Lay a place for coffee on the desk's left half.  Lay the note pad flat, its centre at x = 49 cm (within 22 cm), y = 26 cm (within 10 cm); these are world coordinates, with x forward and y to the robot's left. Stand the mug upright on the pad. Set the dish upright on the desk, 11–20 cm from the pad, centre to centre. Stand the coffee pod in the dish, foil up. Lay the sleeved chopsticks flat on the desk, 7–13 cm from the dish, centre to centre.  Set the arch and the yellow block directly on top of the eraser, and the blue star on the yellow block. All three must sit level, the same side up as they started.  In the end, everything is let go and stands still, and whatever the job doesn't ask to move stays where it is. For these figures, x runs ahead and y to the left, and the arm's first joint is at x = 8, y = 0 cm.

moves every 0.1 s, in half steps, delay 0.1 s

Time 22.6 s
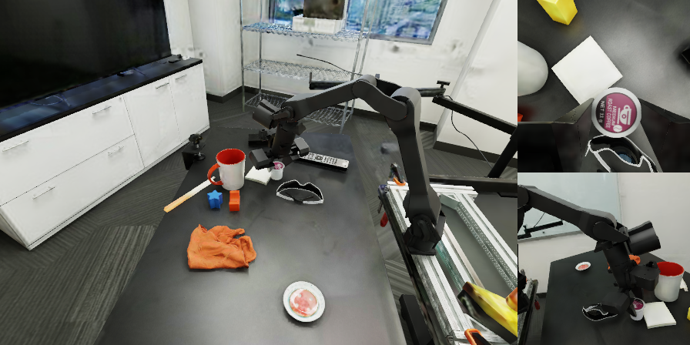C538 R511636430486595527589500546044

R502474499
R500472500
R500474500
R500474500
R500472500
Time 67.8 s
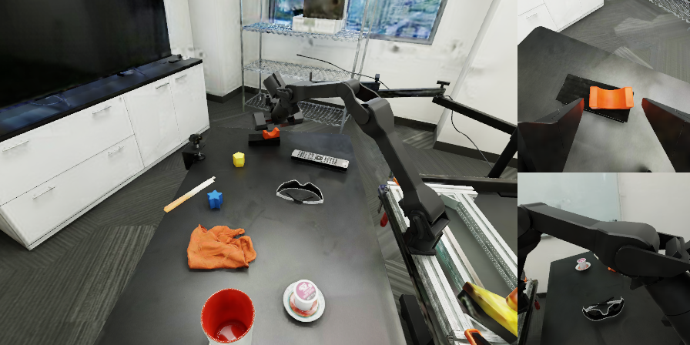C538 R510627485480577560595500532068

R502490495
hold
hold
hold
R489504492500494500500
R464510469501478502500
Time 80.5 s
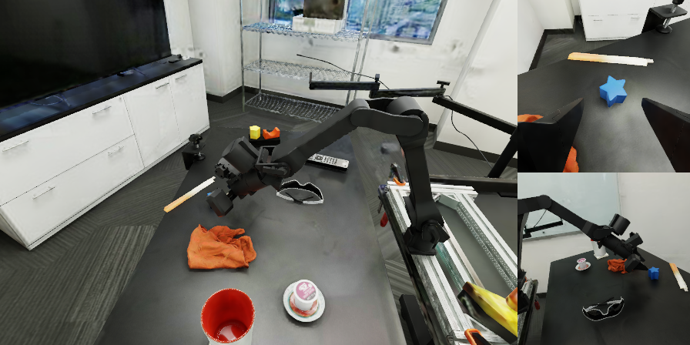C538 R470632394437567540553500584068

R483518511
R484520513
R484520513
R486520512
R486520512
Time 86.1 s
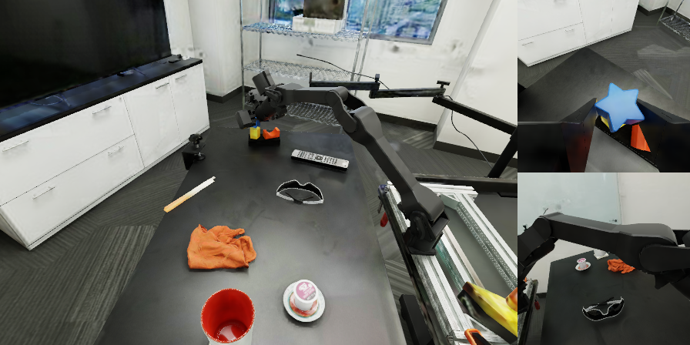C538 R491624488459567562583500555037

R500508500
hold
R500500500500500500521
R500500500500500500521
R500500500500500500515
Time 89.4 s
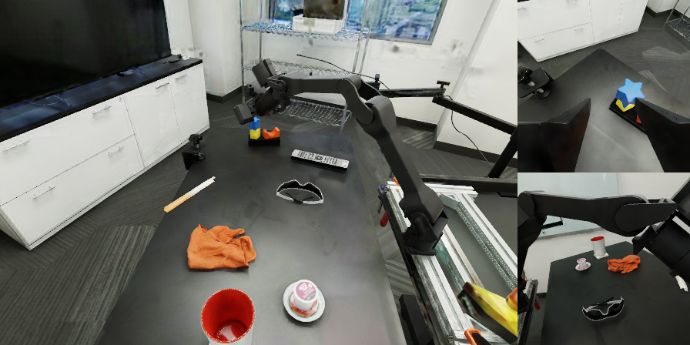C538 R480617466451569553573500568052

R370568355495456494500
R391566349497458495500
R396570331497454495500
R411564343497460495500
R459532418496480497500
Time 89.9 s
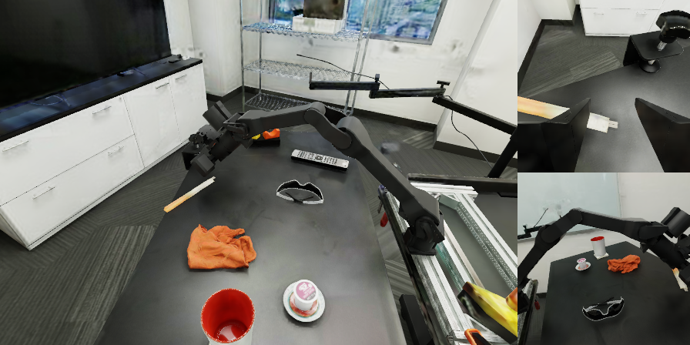C538 R450635425439574527540500591052

hold
R504496512
hold
R498498496
hold
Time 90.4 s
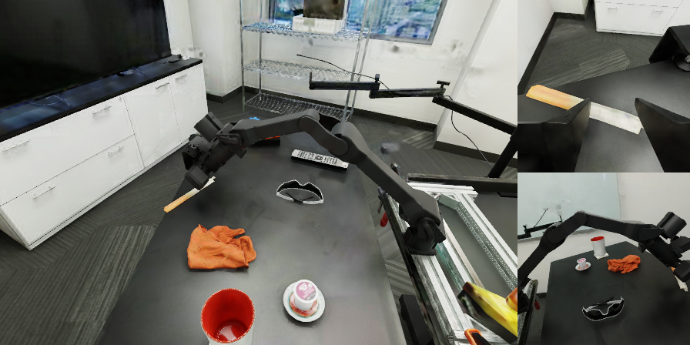C538 R448637420438575524537500593052

hold
hold
hold
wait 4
R495506503500500500486
R490512503501500497486
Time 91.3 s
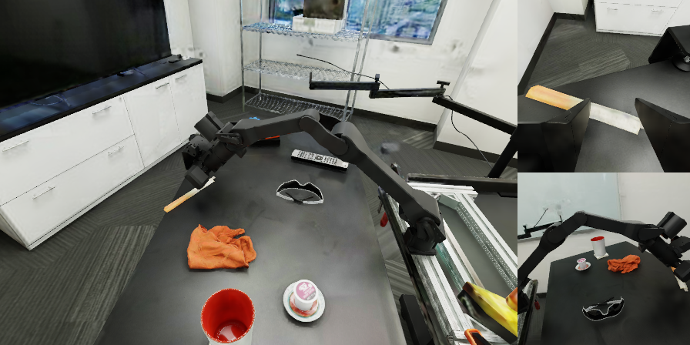C538 R448637421438574525537500593047

R487516506500500500477
R487520509500500500487
R486524507500500500477
R486522507500500500495
R489522505500500500494
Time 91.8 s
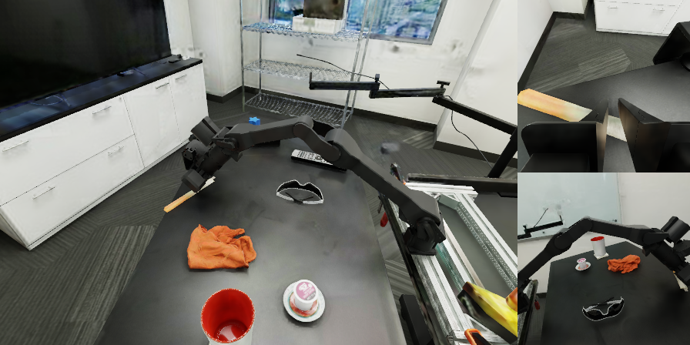C538 R444642422438575525537500593000

R495524503500500500506
R505518493498498496505
R515512486498496492505
R521504483496494488505
R521504480496492487505
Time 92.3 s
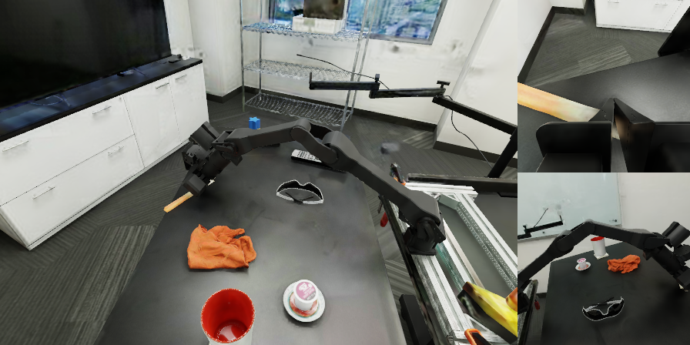C538 R446645421441578523536500593001

R521502479496488487505
R521504479495486485505
R520504477497484486505
R520504477499484489505
R517504476498484492505
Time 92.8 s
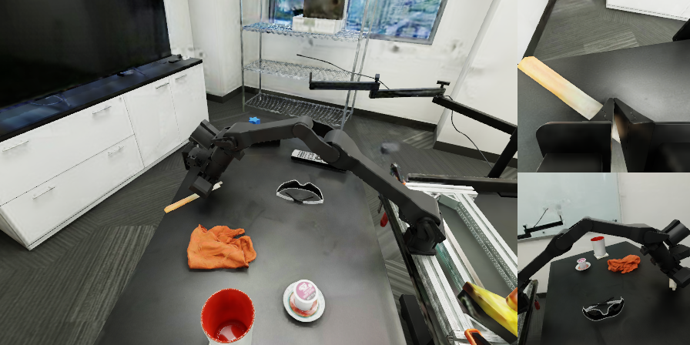C538 R451646416448584514526500597001

R516504474497484490505
R514502475499484489505
R513502473499484489505
R512502474500484491505
R511502472500482491505
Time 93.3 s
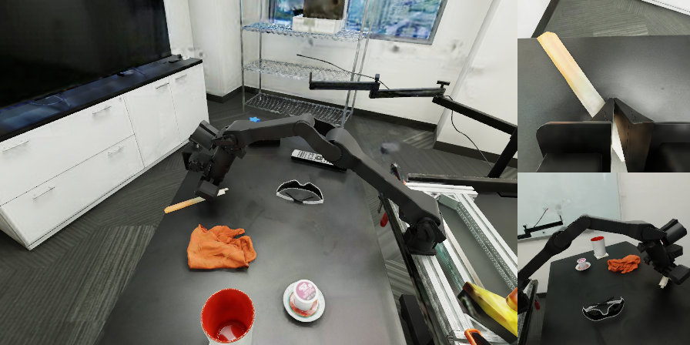C538 R455646409454589505511500599000

R511502472501484493505
R511502472500484496505
R505502484499490498505
R505502484498490496505
R504500480500490496505
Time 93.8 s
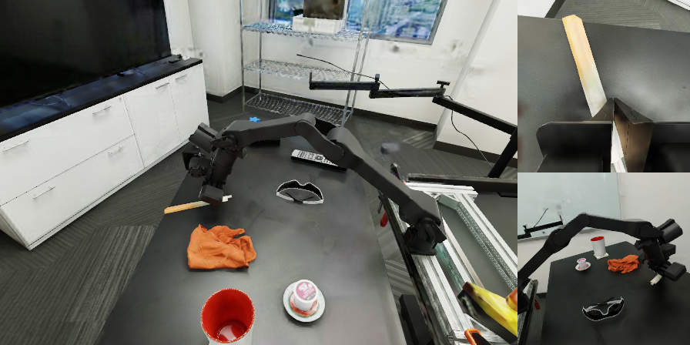C538 R457646404457590500500500600000

R504502482500490496505
R503496483501490497505
R503490483500492500505
R500482482500492504516
R500478482499494507516
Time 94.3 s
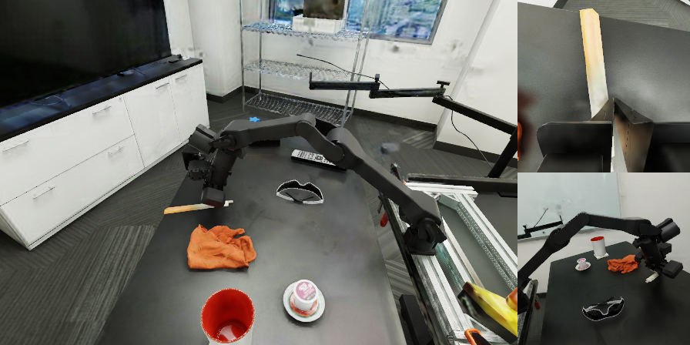C538 R458645400459591496492500600010

R498480483500494509526
R496480479499494512518
R497484481498494510523
R498486483500494509511
R500494491500498504506
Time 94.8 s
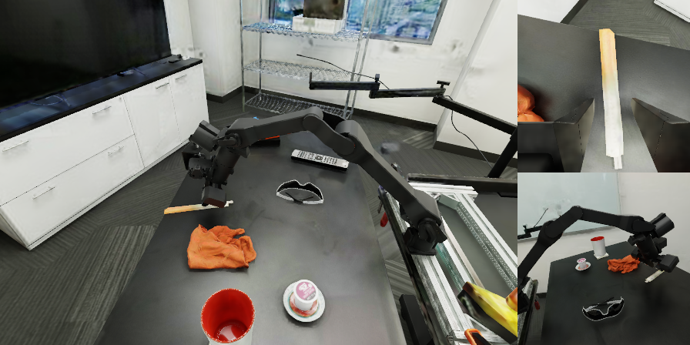C538 R457640396452588494487500599047

hold
hold
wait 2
R495504498499498503500
R490510503500496504500
R483514502501496506500
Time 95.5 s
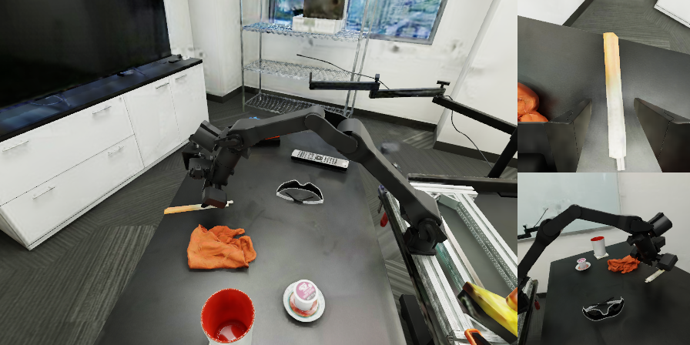C538 R457640395450586493486500599049

R481518503499494507500
R487512502
R491510500
R490514498
R491512500
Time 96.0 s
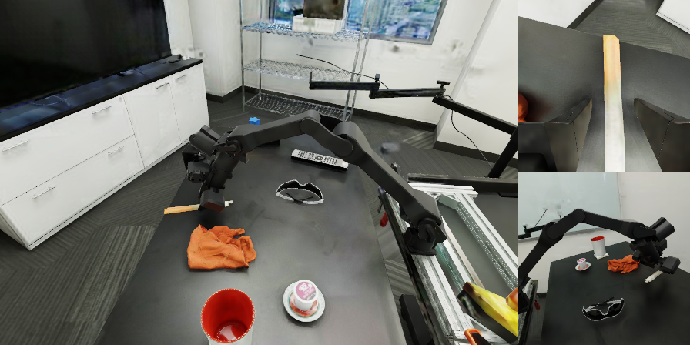C538 R454644395447584491483500599049

R496510500
R496508500
R496504500
hold
R500504500500500500464
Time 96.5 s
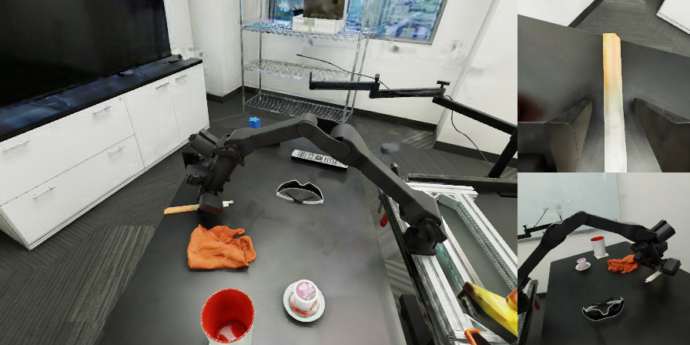C538 R453646395447584491483500598049

R498500501501500502464
R500502500500500500478
R496478500501500506495
R501496497500500500495
R502500499500500500495
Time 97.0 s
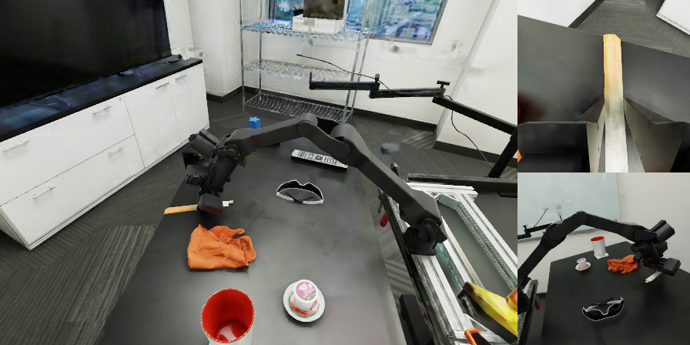C538 R453646395447584491483500598019

R499492498500500500505
R501488502
R500478500
R500474500
R500472500
R500472500
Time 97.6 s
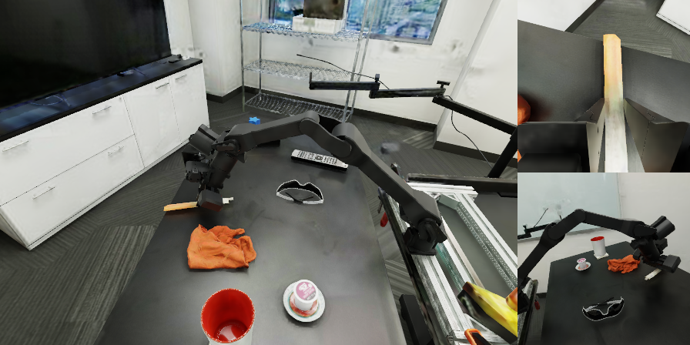C538 R453642395447584491483500598019

R500478500
R500480500
R500488500
R500496500
hold
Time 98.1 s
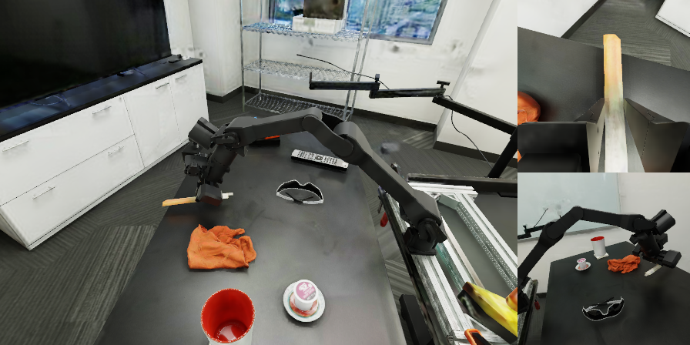C538 R453638395447584491483500598019

hold
R501498497
R504494487500498500500
R511490472
R518488455500494500500
R527484442500492500500
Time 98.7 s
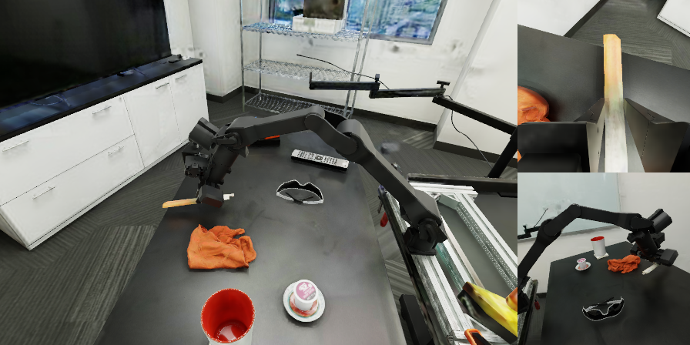C538 R454636391447584490481500598019

R535482431500492500500
R545482424500492500500
R556484420500492500500
R566486418500490500500
R575492418499490498500
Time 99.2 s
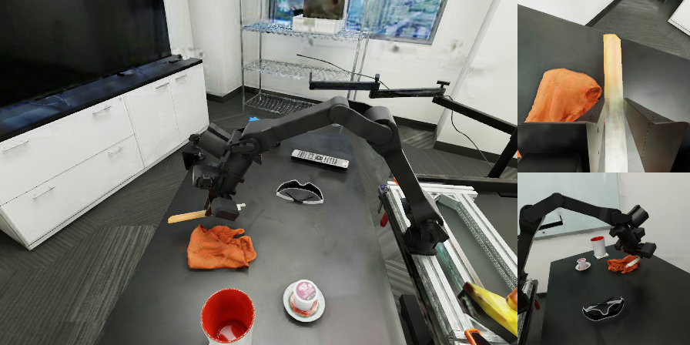C538 R465631373448584486474500597019

R582496419499490498500
R590502424500490500500
R593506431500490500500
R594510437500490500500
R591514446500490500500
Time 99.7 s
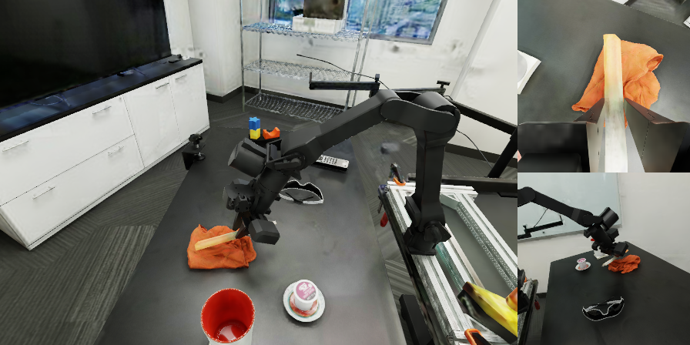C538 R487630354450584481465500594019

R589518454500492500500
R581520462500492500500
R570518470500494500500
R556516479500494500500
R542512486
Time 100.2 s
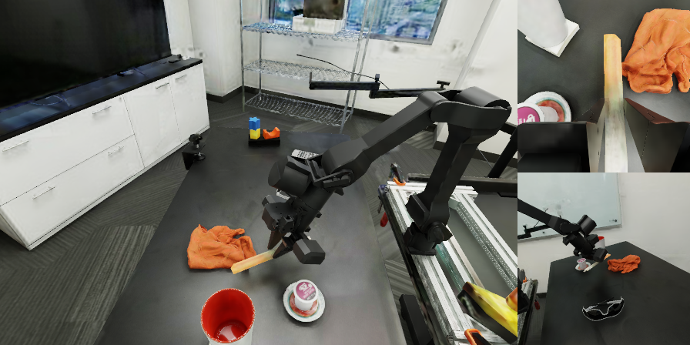C538 R508634343451584477458500591019

R525508492
R510504497
hold
hold
hold
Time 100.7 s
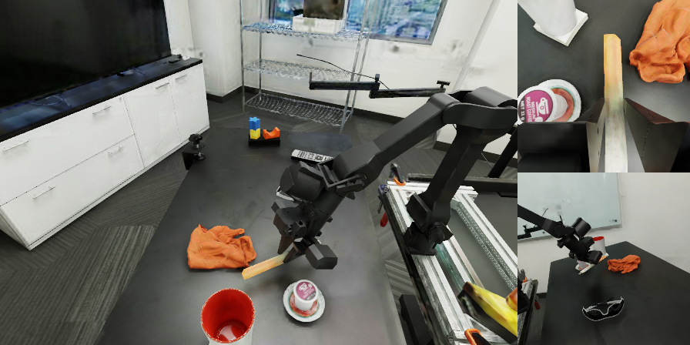C538 R512635342451584477458500591019

hold
R500506500
R500514500
R500524500
R500528500
R500528500
R500526500
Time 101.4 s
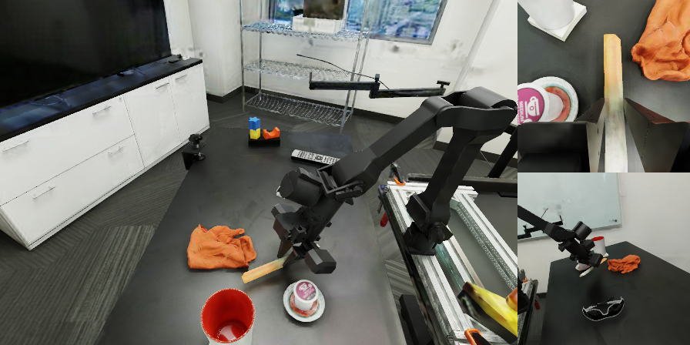C538 R511640342451584477458500591019

R500520500
R500516500
R500518500
R502518499
R500514500
